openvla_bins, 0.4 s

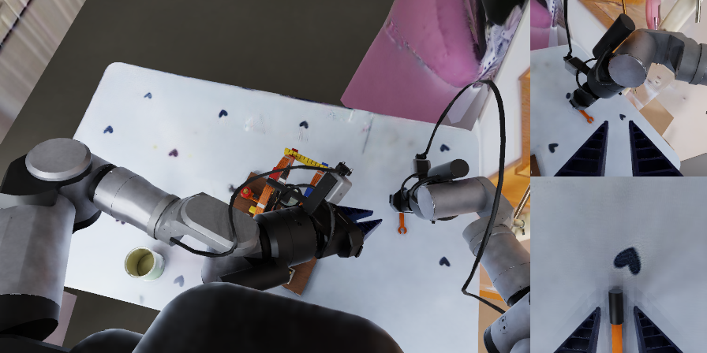R 375 78 930, 3 7 100, 100 7 -3, 33. L 194 73 616, 89 -16 44, 45 55 -71, 22. Camera 915, 0 -37 -93

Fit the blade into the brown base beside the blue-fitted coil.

128 129 132 127 128 127 0 128 128 128 128 128 128 55
